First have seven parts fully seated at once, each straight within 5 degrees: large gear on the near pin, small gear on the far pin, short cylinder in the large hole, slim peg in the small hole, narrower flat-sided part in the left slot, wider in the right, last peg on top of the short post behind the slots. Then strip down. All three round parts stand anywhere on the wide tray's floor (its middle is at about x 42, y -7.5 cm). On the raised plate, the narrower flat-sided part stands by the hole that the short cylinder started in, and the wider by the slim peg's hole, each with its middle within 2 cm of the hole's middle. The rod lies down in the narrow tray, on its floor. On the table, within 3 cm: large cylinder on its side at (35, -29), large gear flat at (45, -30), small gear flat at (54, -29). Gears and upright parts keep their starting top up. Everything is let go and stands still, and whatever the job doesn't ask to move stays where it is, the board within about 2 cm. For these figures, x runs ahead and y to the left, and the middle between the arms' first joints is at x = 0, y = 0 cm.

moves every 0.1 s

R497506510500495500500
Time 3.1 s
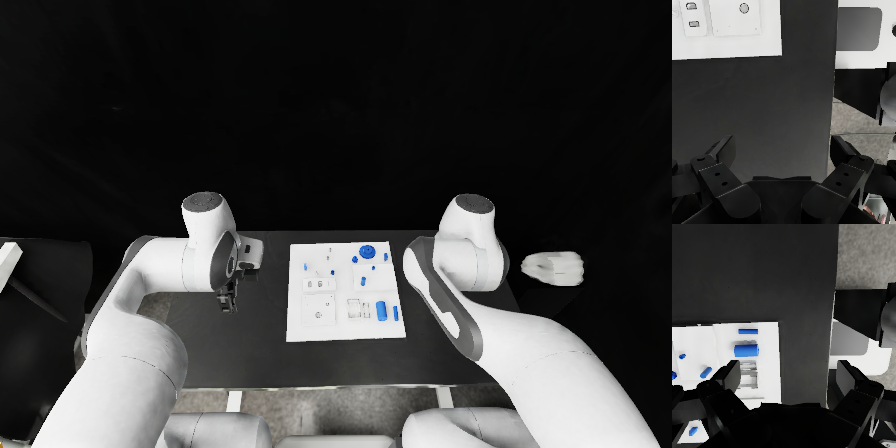C550 R566700360498600497502497400085e569614244 L442699358499600499501499400085e444614240

R494511520500490500500
R491519532500483500500
R488525541499479500500
R488526540498481500500
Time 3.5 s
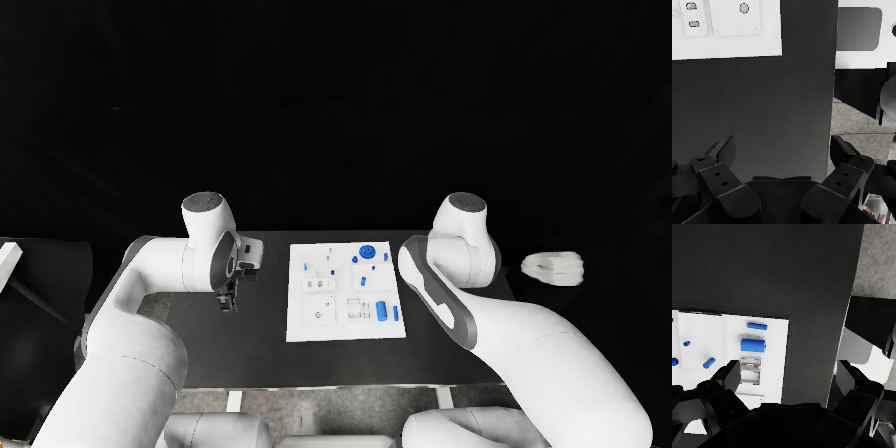C550 R564703366498600500516500401085e570612250 L442699358499600499501499400085e444614240

R489528543498480500500
R489528545498479500500
R491524541499481500500
R491525542499480499500
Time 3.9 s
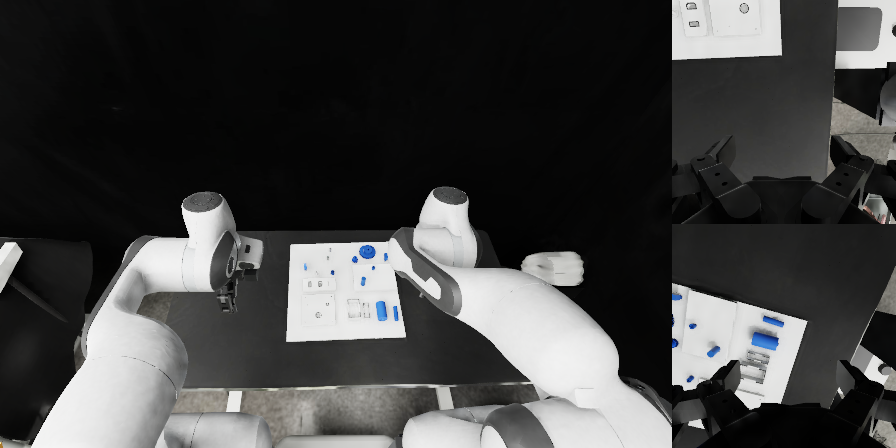C550 R560709376498600499532500405085e570608263 L442699358499600499501499400085e444614240

R490525543499479499500
R492523539499480499500
R491525541499480499500
R491527544499479499500
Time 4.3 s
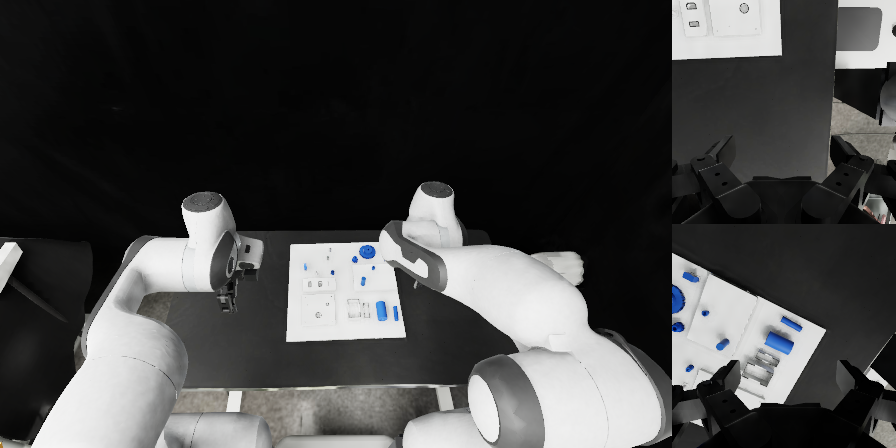C550 R556716387498600499551500414085e569607278 L442699358499600499501499400085e444614240

R492525541499480499500
R491526543499480499500
R490527544500479499500
R491525541500481499500
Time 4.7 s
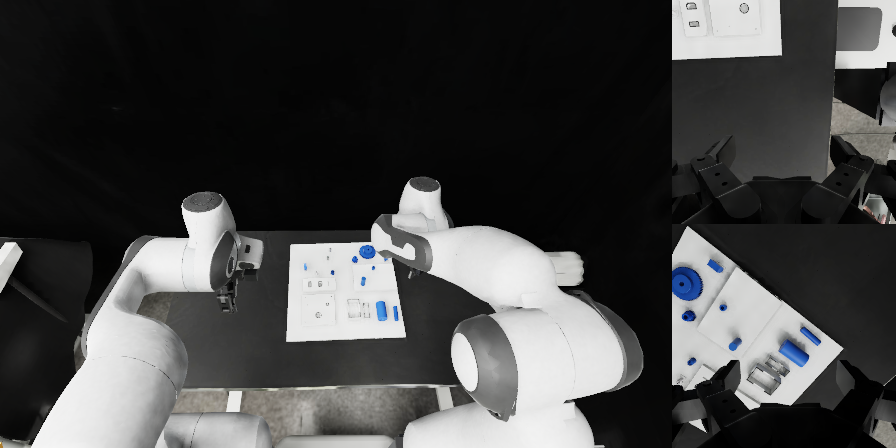C550 R553722397499600499567500426085e567608291 L442699358499600499501499400085e444614240

R490526542500480499500
R490527544500479499500
R491525540500480499500
R490527542500480499500
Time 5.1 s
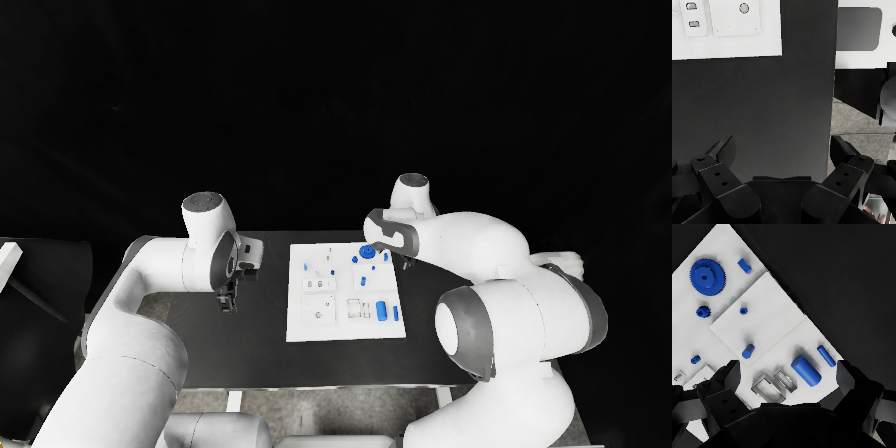C550 R550728408499600499580500440085e565611303 L442699358499600499501499400085e444614240

R488528544500479499500
R488526541500481500500
R487527543500480500500
R487528545500479500500
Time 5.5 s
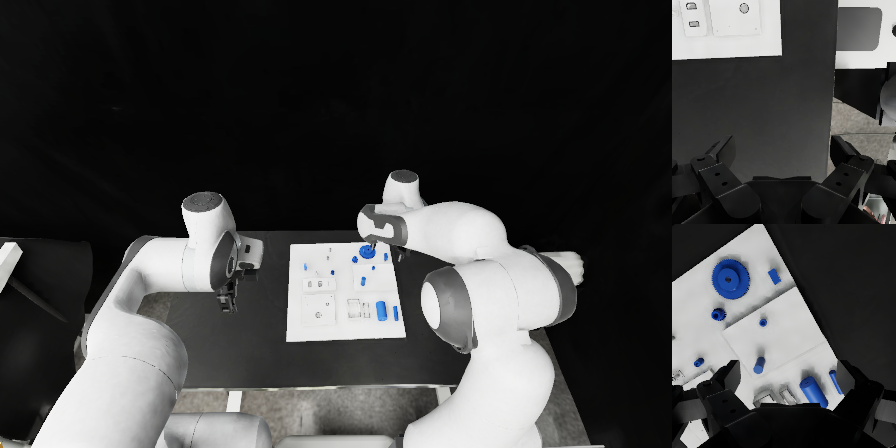C550 R547734418500600499590500456085e562615314 L442699358499600499501499400085e444614240

R488525541500481500500
R488527543500480500500
R488528545501479500500
R490526541501480500500
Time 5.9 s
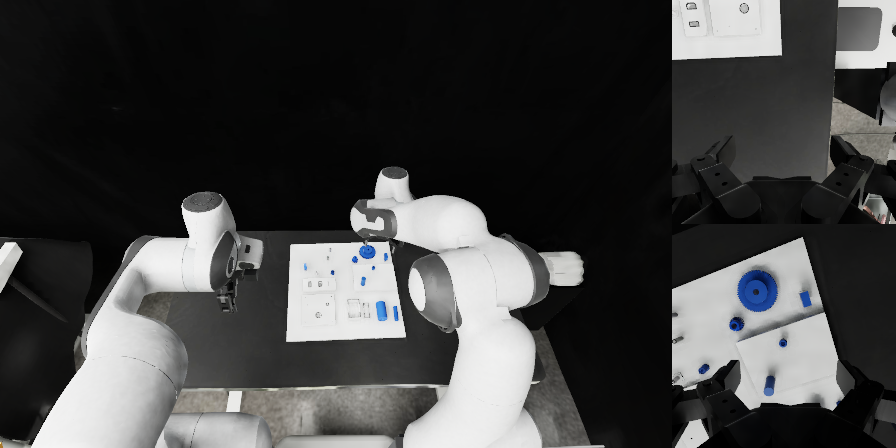C550 R542740428499600499597500474085e560622325 L442699358499600499501499400085e444614240

R491527543501480500500
R492527542500480499500
R493526541500481499500
R495520531500486499500
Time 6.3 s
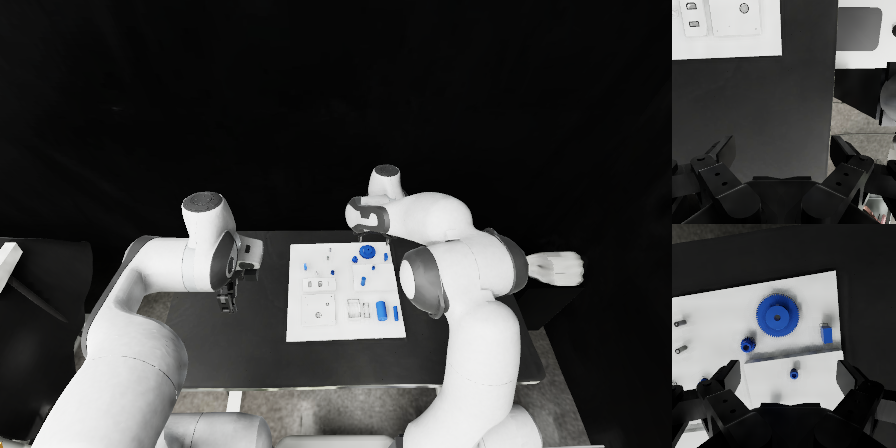C550 R539746438500600500600500491085e559629333 L442699358499600499501499400085e444614240

R496520523499489500500
R498519517499491500500
R499518514499492500500
R499517512499493499500
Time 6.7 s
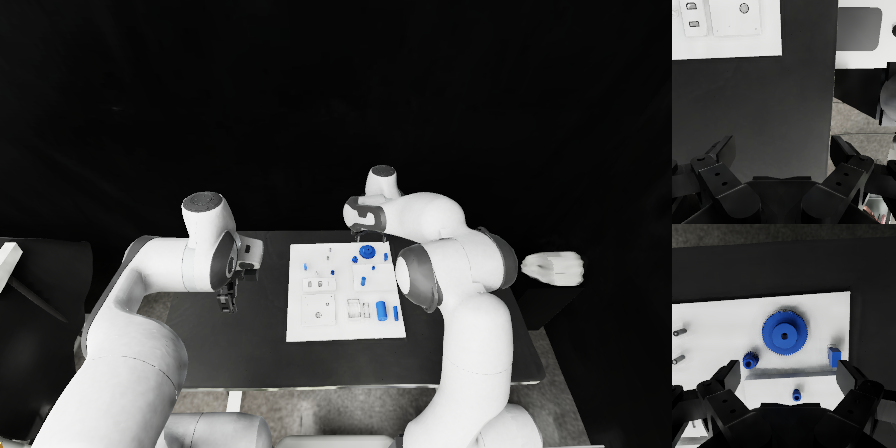C550 R538750443499600501600501498085e559634338 L442699358499600499501499400085e444614240

R499516511499494499500
R499514510499495499500
R499514508499496500500
R500514506499496500500
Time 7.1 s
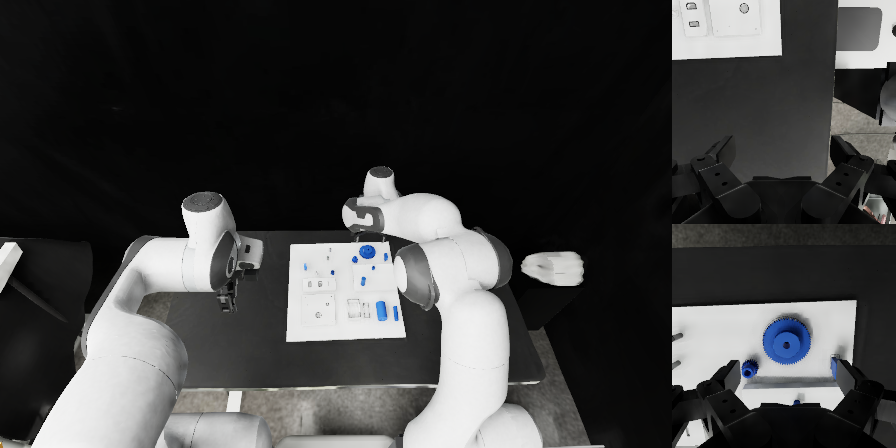C550 R537754445500600500600500502085e558636340 L442699358499600499501499400085e444614240

R501514505499497500500
R501512504499497500500
R501510504
R501507504
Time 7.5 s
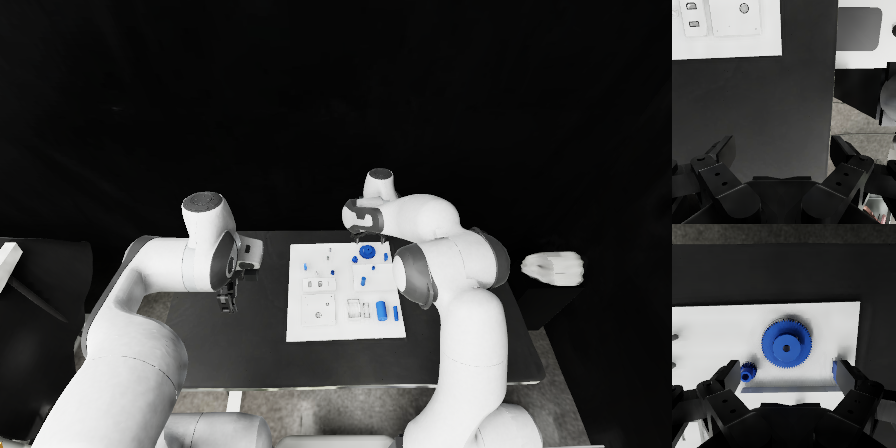C550 R537756445500600499600500503085e558638342 L442699358499600499501499400085e444614240

R501505504
R501505503
R501505503
R500505503
R500504502
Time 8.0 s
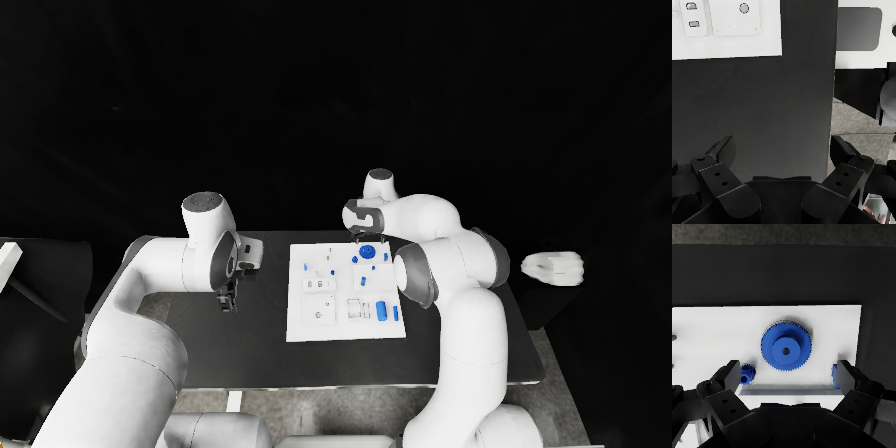C550 R537757446500600499600500504085e559639342 L442699358499600499501499400085e444614240

R500502501
hold
hold
hold
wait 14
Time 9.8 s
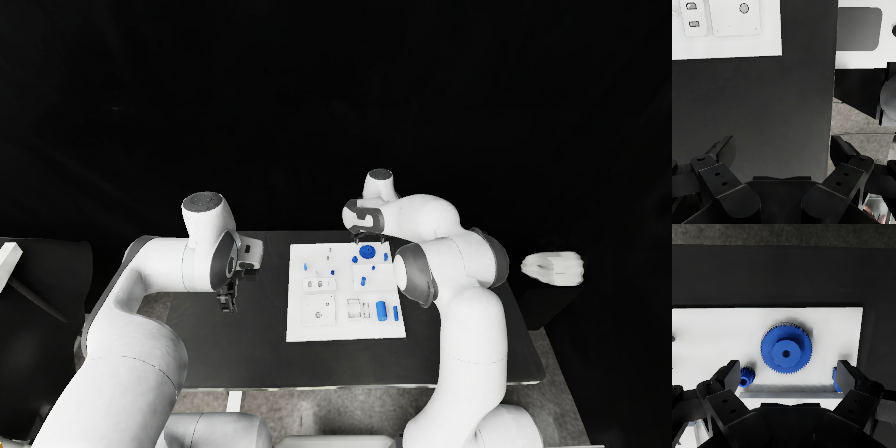C550 R537758446500600499600500505085e559640343 L442699358499600499501499400085e444614240

R500505499500500500460
R500511499500500500460
R499516499500500500460
R499520500501500500475
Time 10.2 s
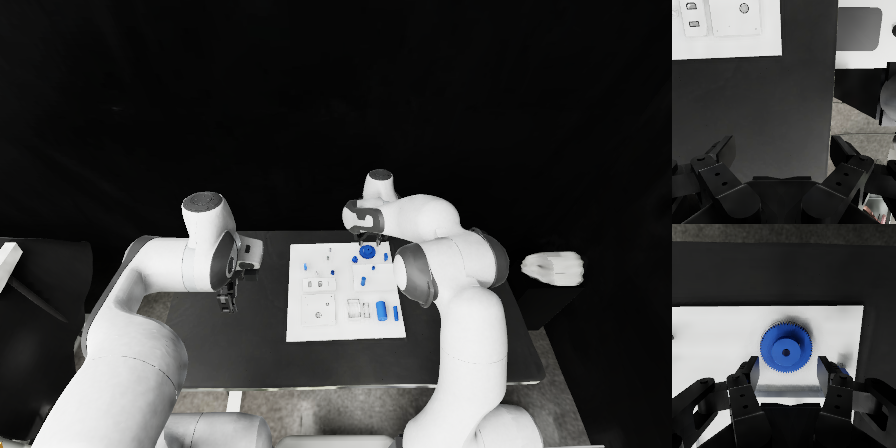C550 R537758445500600499600500505048e559640343 L442699358499600499501499400085e444614240

R499522501501500500491
R498522503
R498518505
R498517506
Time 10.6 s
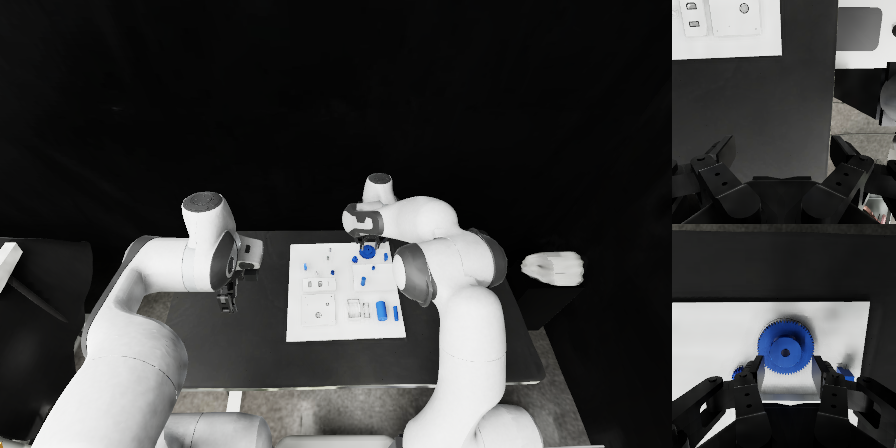C550 R538762444500600498600500505043e559641344 L442699358499600499501499400085e444614240

R498515506
R498516506
R498517506
R498515506
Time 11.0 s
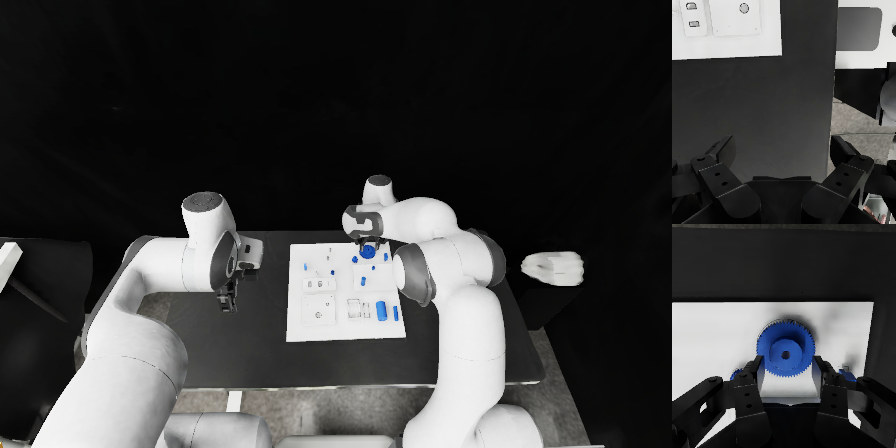C550 R538763444500600498600500505043e559642344 L442699358499600499501499400085e444614240

R498513506
R498511507
R498510507
R498509506
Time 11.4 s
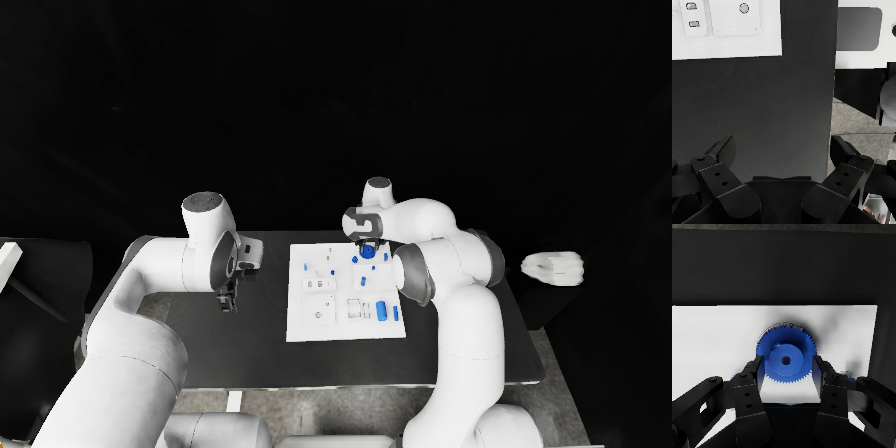C550 R537766445500600499600500505043e559643345 L442699358499600499501499400085e444614240

R499506504
R499503503
R499500502
R499498502
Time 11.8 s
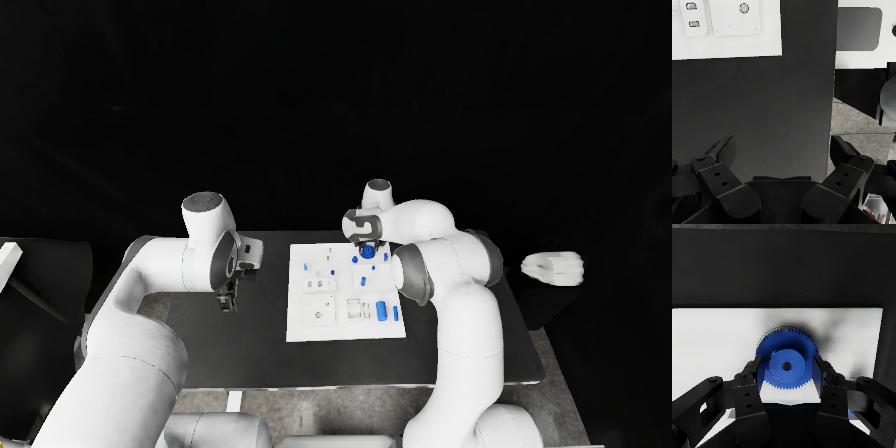C550 R537767445499600500600501505043e558644346 L442699358499600499501499400085e444614240

R499498502
R500498501
hold
hold
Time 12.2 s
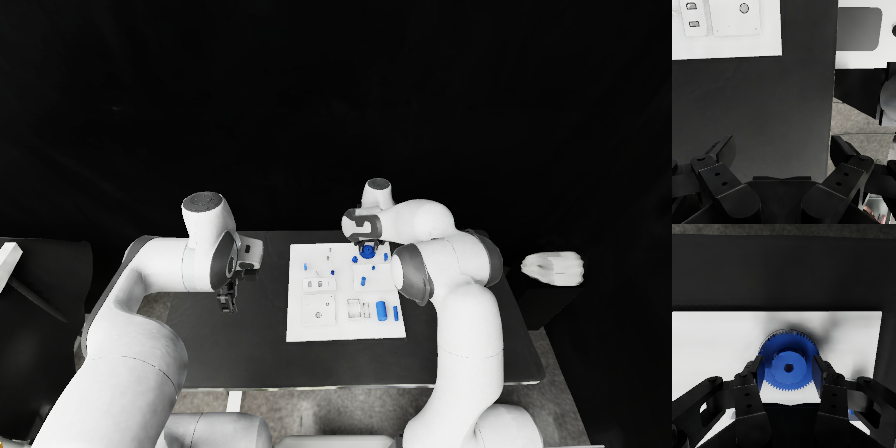C550 R537767446499600500600501505043e558644346 L442699358499600499501499400085e444614240

hold
hold
R501501499499500499460
R501501499499500499460
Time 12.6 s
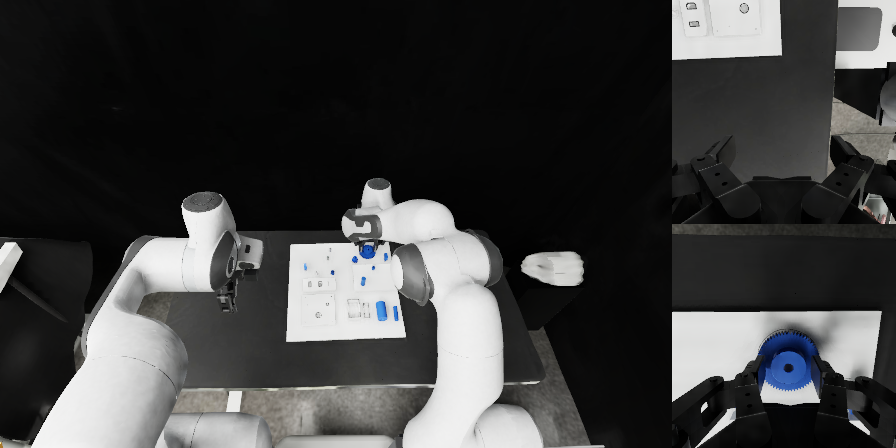C550 R537767446500600500600500505037e558644346 L442699358499600499501499400085e444614240

R501500499499500500460
R501501499499500500469
R501501499500500500469
R501501499500500500469
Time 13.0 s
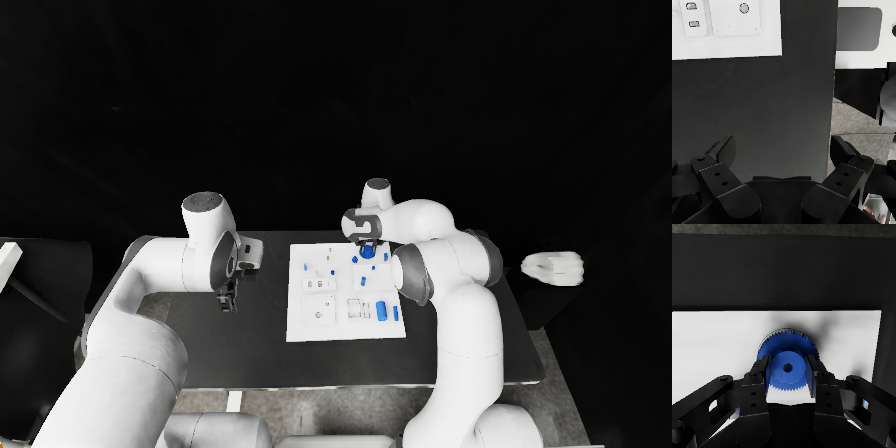C550 R537767446500600500600500505031e558644346 L442699358499600499501499400085e444614240

R501501499
R500501499
R500501499
R500501499
R500497499
R500492499
R500484499
R500476499
R492466498
R484457495502500501490
R470463491505500502490
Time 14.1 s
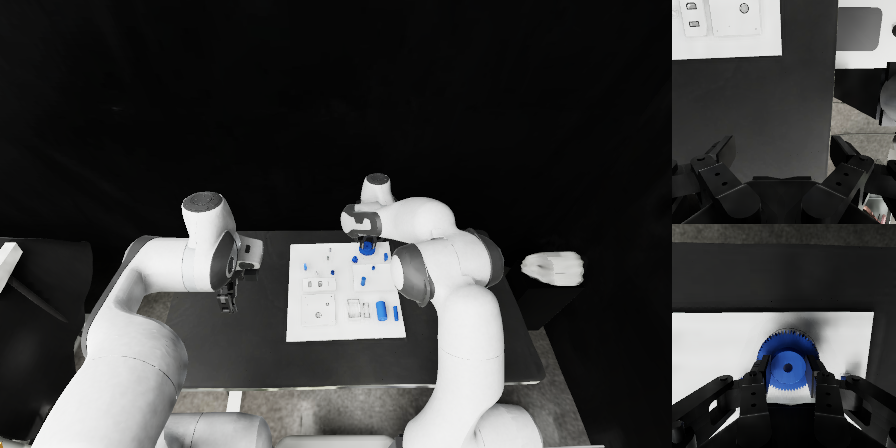C550 R535761447500600501600500505031e558642344 L442699358499600499501499400085e444614240

R458471486506500503490
R457482482506500503490
R454489480507500504490
R454492480508500504490
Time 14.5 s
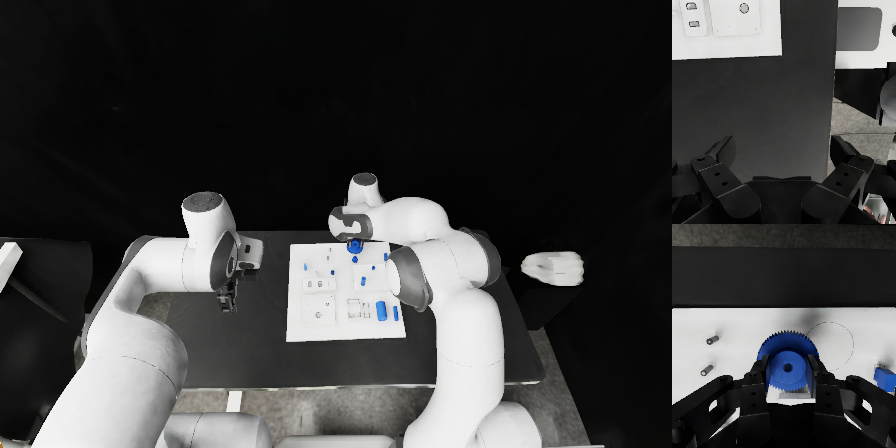C550 R523757444498600506600502505031e554638341 L442699358499600499501499400085e444614240

R460492482508500504490
R460490482508500504490
R463489483508500503490
R466488484508500503490
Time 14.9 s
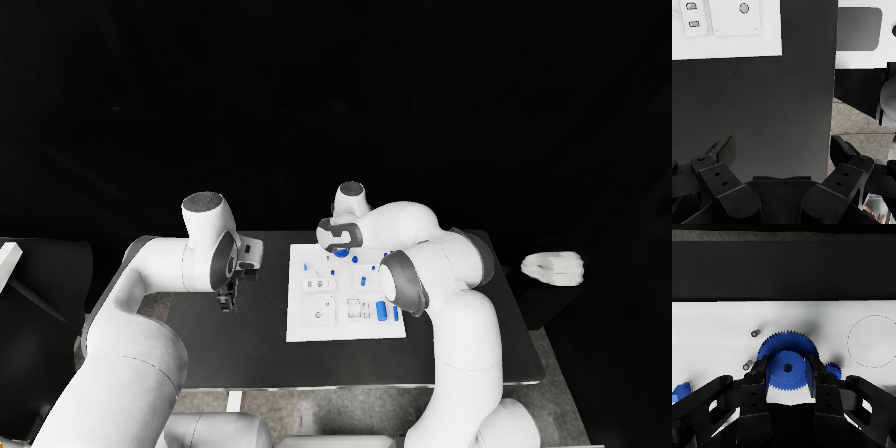C550 R510758441495599512600505505031e550637339 L442699358499600499501499400085e444614240

R473488485507500503490
R479491487506500502490
R485494488505500502490
R489496490504500502490
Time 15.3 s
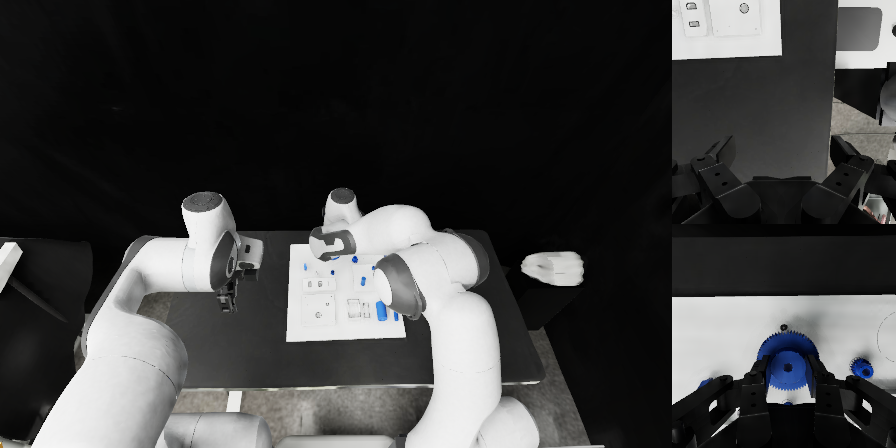C550 R503759438493599516600506505031e548636338 L442699358499600499501499400085e444614240

R491496491504500502490
R492496492504500502490
R492496494504500501490
R494498494503500501490
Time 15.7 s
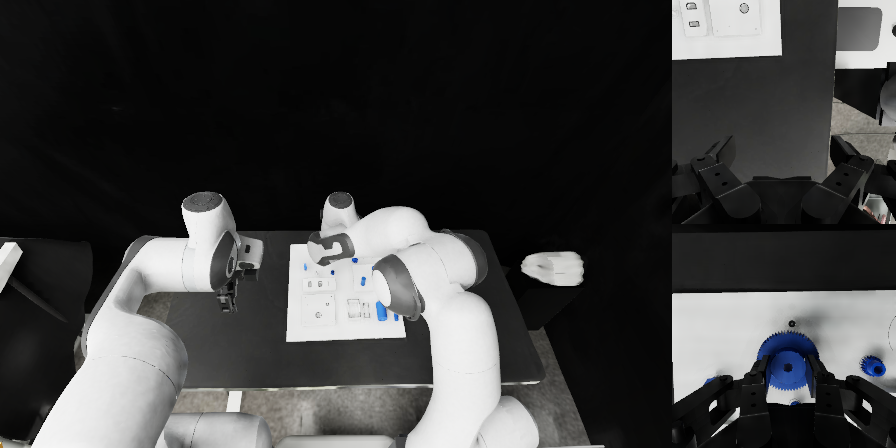C550 R501760437492598517600507505031e547636337 L442699358499600499501499400085e444614240

R495500495
R497501496
R498500498
R499499499
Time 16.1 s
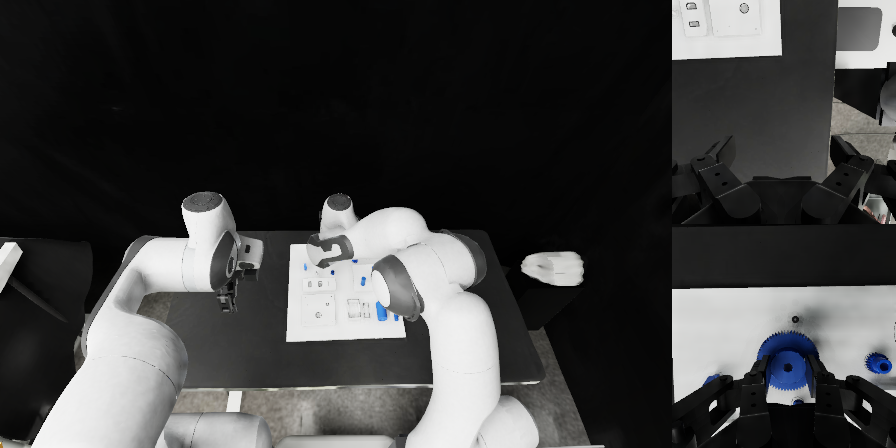C550 R500761436492598517600507505031e547636337 L442699358499600499501499400085e444614240

R499497500503500501490
R499497500503500501490
R499496500
R499497499
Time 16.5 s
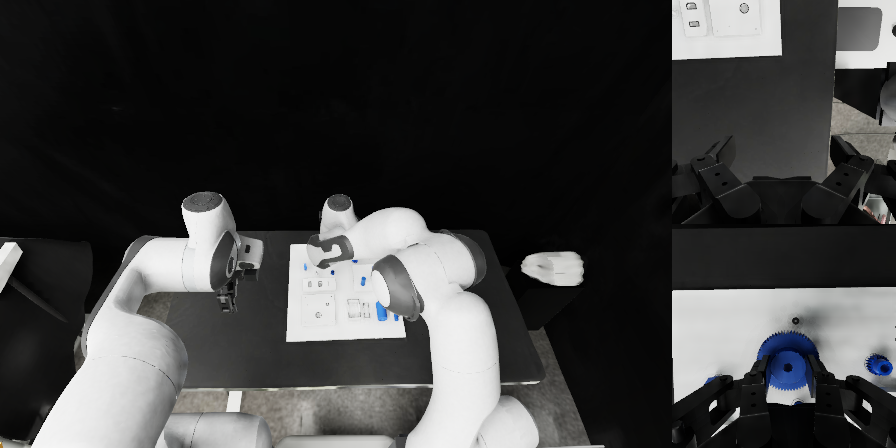C550 R500761436492598518600507505031e547636337 L442699358499600499501499400085e444614240

R499497498
R499497497
R500496497
R500495498
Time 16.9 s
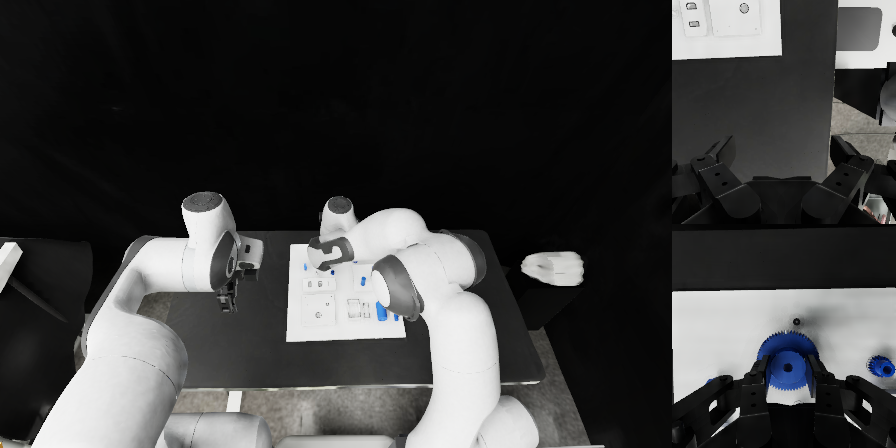C550 R500761436492598520600508505031e547636337 L442699358499600499501499400085e444614240

R500495498
R500495498
R500497498
R500499498
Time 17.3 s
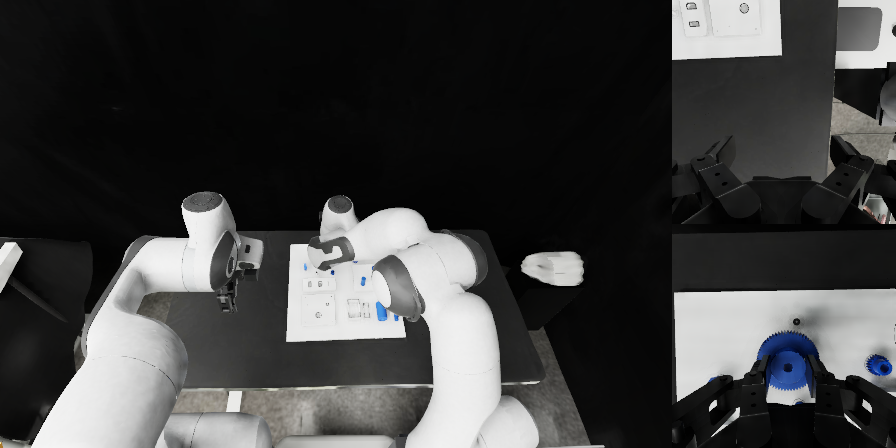C550 R500760436491598520600508505031e547636337 L442699358499600499501499400085e444614240

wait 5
R500502500
R499504500
R499506500
R499507500
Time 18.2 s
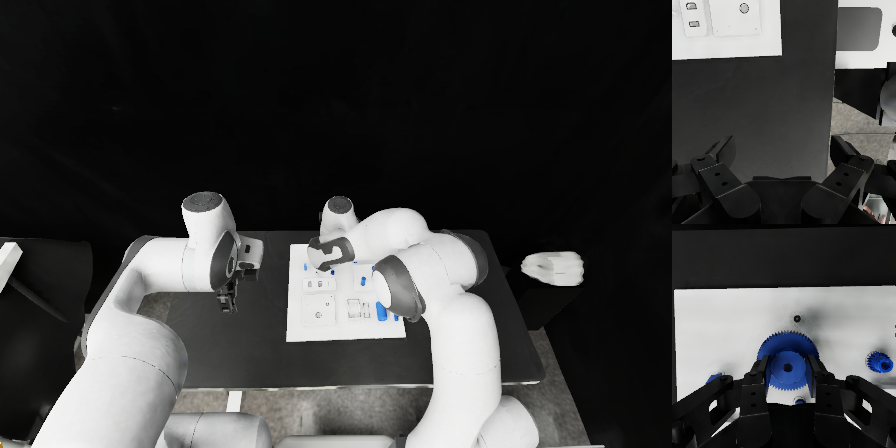C550 R500760435491598520600508505031e547635336 L442699358499600499501499400085e444614240

R499507501
R499508502
R499507503
R499507504
R498508504
R498508505
R498508505
R498508506
R498508506
R498508506
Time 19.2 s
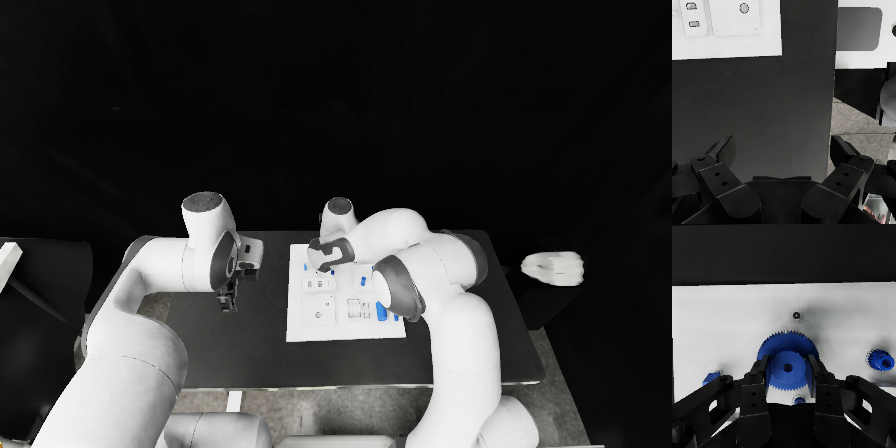C550 R500761435492598519600507505031e547636337 L442699358499600499501499400085e444614240

R498508506
R498508507
R498507507
R497505508
